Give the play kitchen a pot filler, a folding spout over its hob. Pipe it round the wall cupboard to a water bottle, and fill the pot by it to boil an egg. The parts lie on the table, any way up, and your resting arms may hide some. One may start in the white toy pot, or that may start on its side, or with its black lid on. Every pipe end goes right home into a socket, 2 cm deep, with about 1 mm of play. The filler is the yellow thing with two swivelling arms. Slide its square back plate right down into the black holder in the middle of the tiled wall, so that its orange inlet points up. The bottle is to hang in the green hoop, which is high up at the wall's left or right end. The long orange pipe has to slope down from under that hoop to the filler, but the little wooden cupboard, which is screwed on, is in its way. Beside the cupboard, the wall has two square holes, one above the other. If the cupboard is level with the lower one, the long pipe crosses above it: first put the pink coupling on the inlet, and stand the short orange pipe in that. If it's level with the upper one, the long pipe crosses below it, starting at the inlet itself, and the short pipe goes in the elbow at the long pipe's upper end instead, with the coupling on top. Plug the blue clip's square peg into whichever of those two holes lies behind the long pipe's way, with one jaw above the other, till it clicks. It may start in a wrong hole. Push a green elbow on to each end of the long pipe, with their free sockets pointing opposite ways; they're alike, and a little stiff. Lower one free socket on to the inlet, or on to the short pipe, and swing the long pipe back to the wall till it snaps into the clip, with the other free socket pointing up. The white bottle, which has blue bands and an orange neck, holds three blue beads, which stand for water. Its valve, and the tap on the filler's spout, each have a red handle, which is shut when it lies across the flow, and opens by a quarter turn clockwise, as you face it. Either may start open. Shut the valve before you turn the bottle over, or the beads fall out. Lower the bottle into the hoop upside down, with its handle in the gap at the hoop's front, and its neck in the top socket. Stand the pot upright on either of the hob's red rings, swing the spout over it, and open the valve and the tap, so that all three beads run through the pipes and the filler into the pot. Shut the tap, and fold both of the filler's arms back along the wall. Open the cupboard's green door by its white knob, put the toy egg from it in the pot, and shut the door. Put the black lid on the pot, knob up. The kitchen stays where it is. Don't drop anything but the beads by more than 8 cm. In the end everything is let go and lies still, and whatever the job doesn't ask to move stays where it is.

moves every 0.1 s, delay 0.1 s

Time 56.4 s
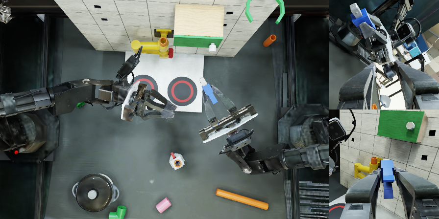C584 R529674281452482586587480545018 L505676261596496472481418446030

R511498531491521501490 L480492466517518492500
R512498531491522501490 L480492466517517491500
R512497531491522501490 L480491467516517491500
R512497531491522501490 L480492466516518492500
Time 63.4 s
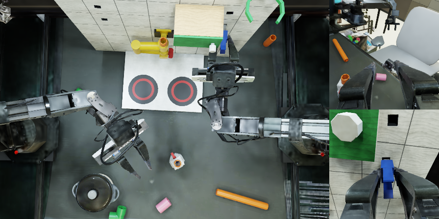C584 R538673311502502600598483499018 L486680223557519420426469440030

R501497510 L497493496
R501497510 L497492496
R500500500500500500490 L497493497
L497493497
L497493497
L497493496
R499500502 L497493496
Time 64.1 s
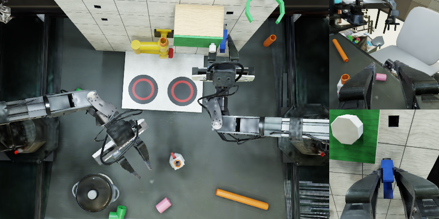C584 R538672311502502600598483499018 L486680223557519420426469440030

R499500503 L498494497
R500499506 L498494498
R500499509 L498495498
R501500511 L498497498
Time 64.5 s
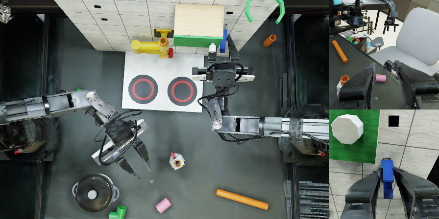C584 R538672311502502600598483499018 L486679222557518420425470441030

R500500500 L499497498
L499496499
L499497499
L499498499
L499497499
R499501501 L499497499
R500501503 L499497499
R500500505 L499497499
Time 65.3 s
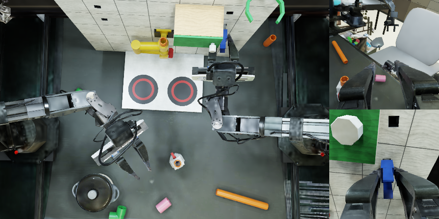C584 R538672311502502600598483499018 L486679222557518420425470441030

R499500506 L498498499
R500500507 L499497499
R499501508 L499497499
R500500507 L499497498
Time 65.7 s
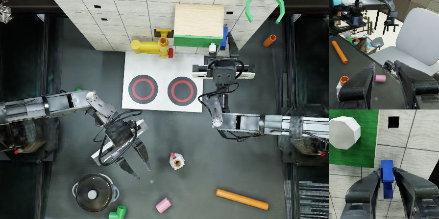C584 R538672313501502600598483499018 L486679222556518420425470441030

R500500509 L499498499
R500500512 L499497499
R500500511 L499498499
R499500509 L499497499
R500500509 L498497499
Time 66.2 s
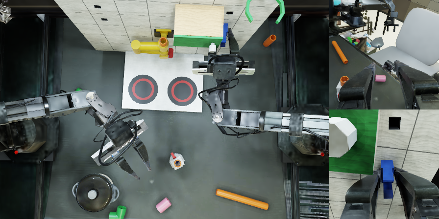C584 R539672315501502600598482499018 L486679222556518420425470441030

R499499507 L499497499
R500500500 L499498499
L499497499
L499497500
L499498499
R499501501500500500514 L495500501502501501526
R499500500500500500514 L492502504504501501526
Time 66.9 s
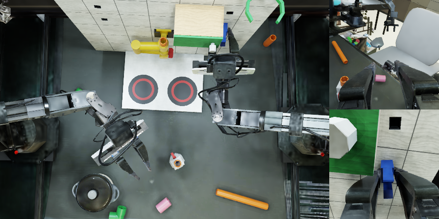C584 R539672315501502600598482499019 L486679222556519419425470441040

R500501500500500500512 L484507511508500504516
L479512520512499506500
R499500499 L473518525514499508500
R499500497 L470521527516499509500
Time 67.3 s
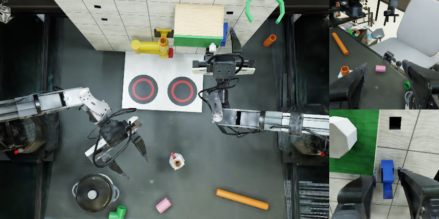C584 R539672315501502600598482499031 L479683227554532422426474438056

R499500497 L476518522513499507500
R498501491 L475518521513499507500
R498501485 L473520523514499508500
R496501483 L475518520512499508500
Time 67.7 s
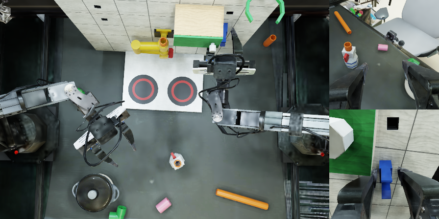C584 R539672314503502600598482497031 L471689234551549429428479434056

R496502477 L475518521512499508500
R497502470498498500500 L472521523514499509500
R497502472 L475519520512499508500
R499504470496497498500 L474519521512498508500
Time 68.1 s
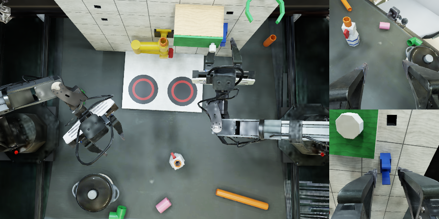C584 R538673306502503600598482499031 L463694241547563438430485431056

R502506467495496497500 L472521523513498509500
R503506471495496497500 L476518521511498508500
R504509468492494496517 L475519521512499509500
R506513465489492494517 L472521523514499509500
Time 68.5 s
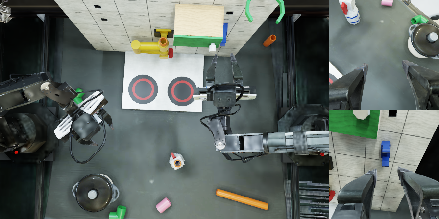C584 R539675297498509600597477503038 L455699248541575449431490429056

R505512469490492495510 L475519521512498508500
R505513467489491495500 L475519522512498508500
R507516465487491493500 L472521524514498509500
R506514469489492494500 L476518521512498508500
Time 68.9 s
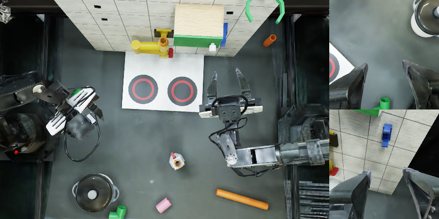C584 R542679285490524597594471517047 L445706256534587464432496427056

R506516468488492494500 L474519522512498509500
R508517465487491493500 L472521524514498509500
R506514469489492494500 L475519521512498508500
R506515466488491494500 L474519522513498508500
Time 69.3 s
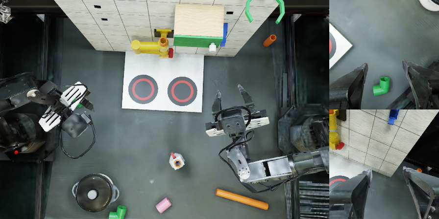C584 R544683277485536592590467528047 L438711262527593477432502427056

R508517465487491493500 L472521524514498509500
R507516469489492494500 L475519521512498508500
R507516467488492493500 L477519519511498507500
R508518465487491492500 L477519520511498507500
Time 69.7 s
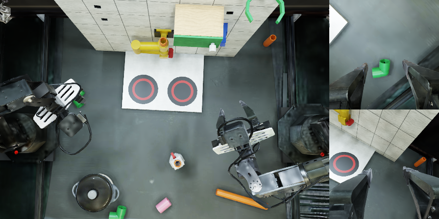C584 R546688267481550585585465540047 L430716269520598491432507427056

R507515468489492494500 L481517516509498506500
R507515466488491494500 L485515513506498505500
R508517464487491492500 L488515510505499505500
R507514468488492494500 L490513507503498504500
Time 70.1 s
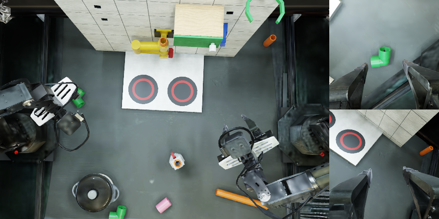C584 R549693257479563575577464553047 L425720273516599501432511428056

R506515466488492494500 L493511504502498503500
R506515463486491494500 L495509502
R505513466488492494500 L496508501
R505513464487491494500 L497507500
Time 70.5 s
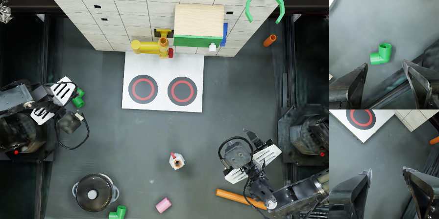C584 R551698247478574564569465564047 L424722274515599503432513427056

R505514461486491494500 L497506500
R504512465488492495500 L497506500
R506512464488492495500 L496506500
R507515460486491493500 L496506500
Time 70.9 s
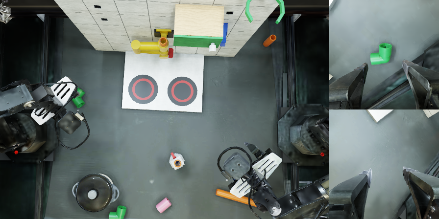C584 R554702237479583552561470573047 L424722274515599503433513427056

R506513465488492494500 L496506500
R506514463487491494500 L496506500
R507515460486491493500 L497505500
R506513464488492494500 L497504500
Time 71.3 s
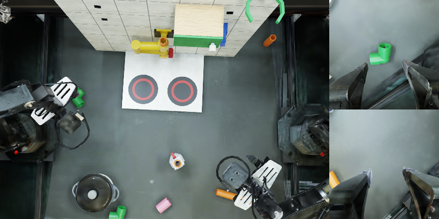C584 R556708226483592535550477584047 L424723274514599503433512427056

R506513462488492494500 L499502501
R508515459486491493500 L498502500
R506512463488492494500 L499502500
R507513463487492494500 L499502501
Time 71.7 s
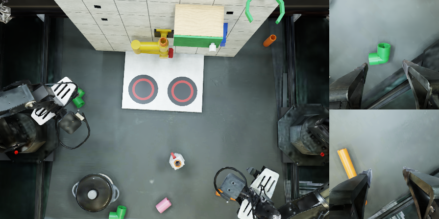C584 R558713215488597521541485590047 L424723274514599503433511427056

R508515459486491493500 L499502501
R507513464488492494500 L498502500
R506511466489493494500 L498502500
R507511469490494495500
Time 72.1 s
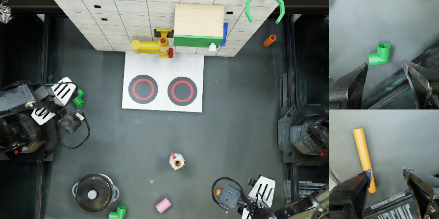C584 R560717207494599510533493594047 L424723274514599503433511427056

R506510471490494496500 L499502501
R504507477492496497500 L498502500
R503507482494497498500 L498501501
R503508484495497498500 L499501501
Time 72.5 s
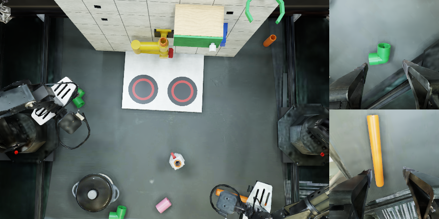C584 R561720201498600502529499596047 L424723274514599503433511427056

R503508485496497498500 L498502500
R503507487496498499500 L498502500
R503508489497498499500 L498502500
R503508492 L498502500
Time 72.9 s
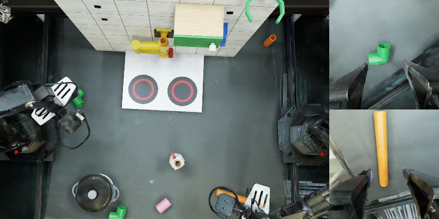C584 R561723198499600498527502596047 L424723274514599503433511427056

R504509493 L499502500
R504508495 L499502501
R505507495 L499502501
R505505496
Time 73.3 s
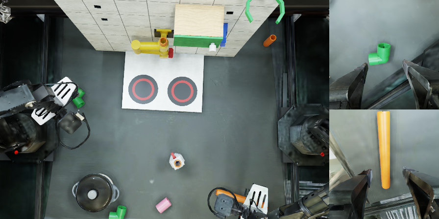C584 R561724198499600498527502596047 L424723274514599503433511427056

R505504496
R504503496
R505503496
R504502496
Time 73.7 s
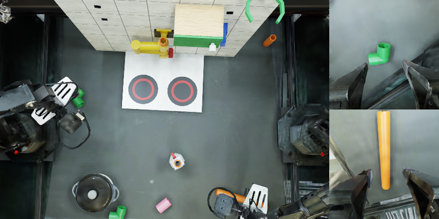C584 R561725198499600498527502596047 L423723275513599503433511427056

R505502496
R504502495
R504503496
R505502496
R504502495
R504502495
R504502496
R504501496
R505502496
R505502496
R504502496
R505502496
R503502496
R503502497
R503501497
R503501497
R503502498
R502501497
R503501497
R502501497
R503504497 L500503500499501500500
R503507497 L501506501499502500500
R504514497 L500515502499504500500
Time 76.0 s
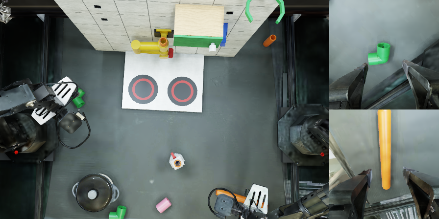C584 R562726198499600498527502596047 L423724275513599502433510427056

R504518497499499500500 L501520502499506500500
R504521496 L501524502499506500500
R504520497499498500500 L501524502500506500500
R504517497 L501520502500504500500
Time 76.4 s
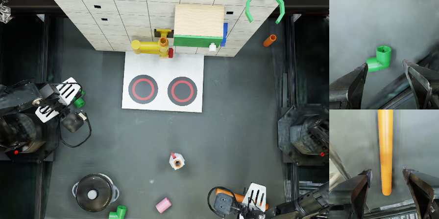C584 R562732197499600497526503596047 L424732276512599500428509432056

R503514497 L501517501
R503512497 L501513501500502499500
R503510498 L501512500
R503509498 L501510500
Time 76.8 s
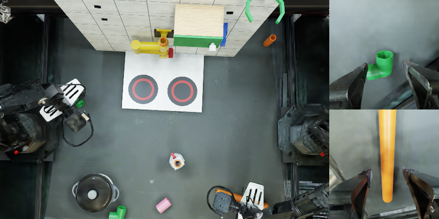C584 R562736197499600497526503597047 L424737276513599500426509433056

R503508498 L501509500
R503508498 L501508500
R503508499 L500508499
R503507498 L500507499
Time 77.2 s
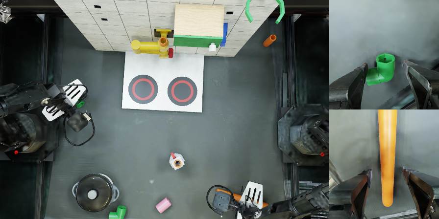C584 R562738197499600497526503597047 L424740276513599500427509433056

R503505498 L500506499
R503504499 L500503499
R503503499 L499502499
R503503499499499500460 L500501499500502500460
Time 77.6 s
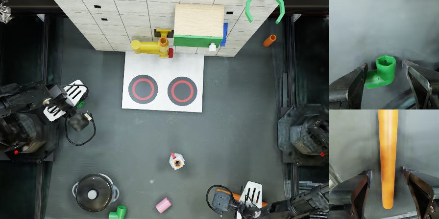C584 R562739197499600497526503597041 L425741276513599500426510433050

R503502498499499500460 L500501499500502500460
R503501499500500500466 L499500499500501500460
R502500498500500500480 L500500499500501500472
R503501498500500500480 L500500499500501500472
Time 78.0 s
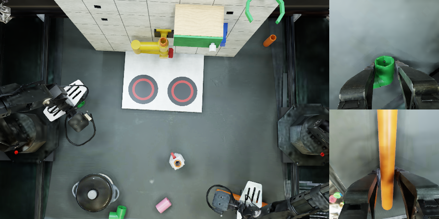C584 R562739197499600497525503597021 L424741276513599500426509433029

R502501499500500500480 L500500499500501500472
R502500498
R502501498
R503501498
R503501498
R503501498
R503501498
R502501499
R503501498
R503497498 L500496499
R502493499 L499492500
R501482500 L502482498499502500490
R497472501500499501490 L506473497498502499490
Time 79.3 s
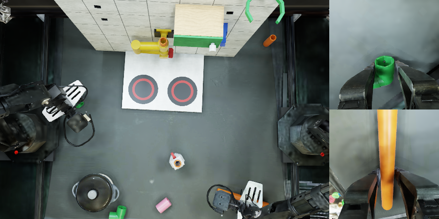C584 R563738198500600499525501597021 L423739275512599498426508434029

R488459505502498502490 L515461492495505499490
R482453511505497503490 L523453486492506498490
R473449520508497504490 L530449479488509498490
R468448527510496505490 L535447474486511498490
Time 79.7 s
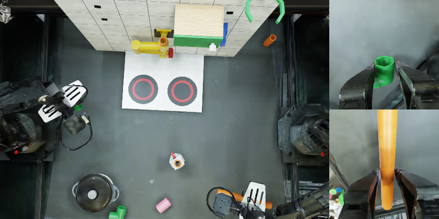C584 R559724202499600506521495598021 L428726270511599488421501439029

R463450533513495506490 L538446471484513498490
R460452535514495507490 L539446469483513498490
R463461532513496506490 L534452473485511498490
R467468528511496506490 L529458477487509498490
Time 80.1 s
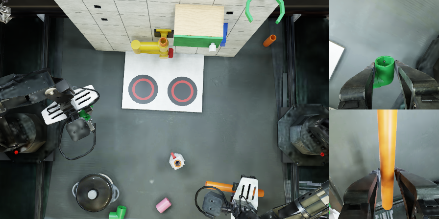C584 R547709214492597522514479597021 L440709259509594467413491452029

R470474526510496505490 L527462480488509498490
R478482518507497504490 L520472486492506498490
R477484519507498504490 L520472486492506498490
R474485522509497504490 L522469483491507498490
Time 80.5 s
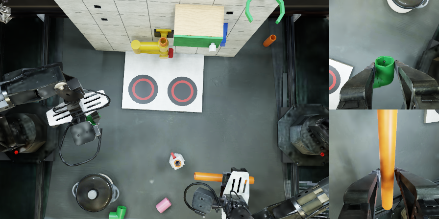C584 R538702222487593534510468594021 L447698253505589454409486462029

R469483526511496505490 L525464480489508498490
R476487520508497504490 L520472486492506498490
R475487520508497505490 L519471485492506498490
R473487522509497505490 L521468484491506498490
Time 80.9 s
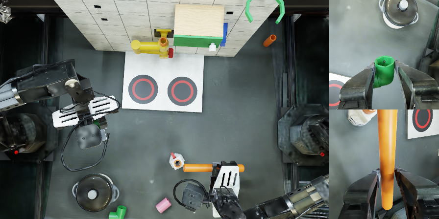C584 R531699229482589542507458591021 L452690248502584446406482470029

R469485528511496505490 L524464480489508498490
R476487521508497504490 L519471484492506498490
R475487521508497505490 L517473487493505497490
R472485523509496505490 L518472487493504497490
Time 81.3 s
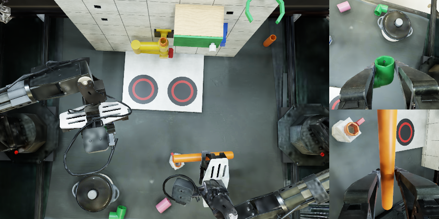C584 R522695238476582552504447585021 L459681242497577437404480481029

R468483528511496506490 L520470485492505498490
R476486521508498505490 L515478489494504498490
R476486520508497505490 L514482491495503498490
R474483520508496505490 L514485494497502497490
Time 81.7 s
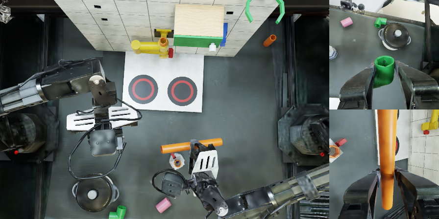C584 R515691245471574560502437578021 L464676239494573432403479487029

R473483520508496505490 L514486495497502497490
R479486517506498505490 L510487495498502497490
R482487512504499504490 L508490498
R483487509503499504490 L507492499
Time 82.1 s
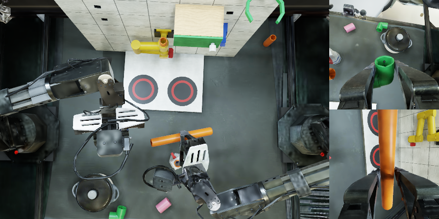C584 R509688250468569564501432573021 L466674238493572431403480489029

R484488508503499503490 L507494500
R486489507502499503490 L506493499
R488490506502499503490 L506493499
R488490503501500503490 L505492499
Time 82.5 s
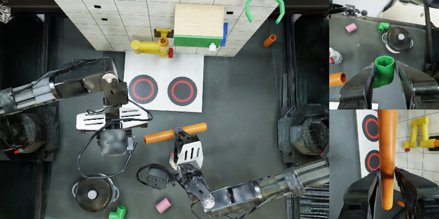C584 R505686252466567566501430571021 L468675238493572430403479489029

R488491502500500503490 L505493499
R488491501500500503490 L505492499
R490492502499501503490 L504493499
R492492501 L503492498
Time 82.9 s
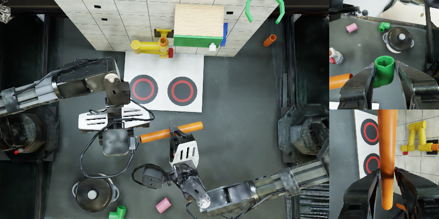C584 R502685253466566567501429571021 L469675238493572430403479489029

R494493501 L503492498500499497490
R496494501 L502492499
R497494501 L502492500
R497495501 L502492499
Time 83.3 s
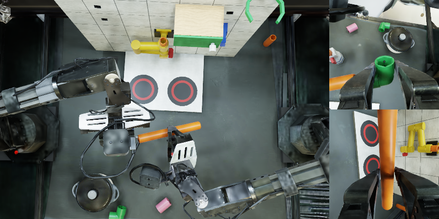C584 R502685253466566567502429571021 L469675238493572431403480489029

R497494501 L501492498
R497495501 L501492498
R497494500 L501492499
R497494501 L501492499
R497494500 L501493499
R497494501 L501492499
R497495501 L501492499
R497495501 L502492499
R497495500 L502492499
R497494500 L501492499
R497494500 L501492499
R498495501 L502492499
R498496501 L501492498
R498495501 L501492499
R498495500 L501492499
R498496500 L501492499
R498496501 L501492498
R498497501 L501492498
R498497501 L501491499
R498497501 L501492499
R498495501 L501492499
R499496501 L503492499
R499497500 L504492499
R499496500 L507493498501501498490
R498497500 L509494498502502498490
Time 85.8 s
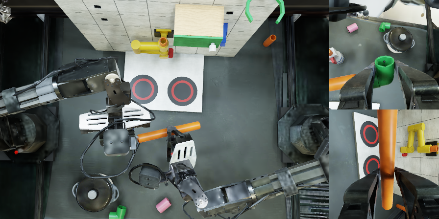C584 R501685253466566567502429571021 L470675238493572431403480489029

R498495500 L507494498501502498490
R499496501 L506494499501501498490
R498496500 L507494500501501498490
R498497501 L506494499
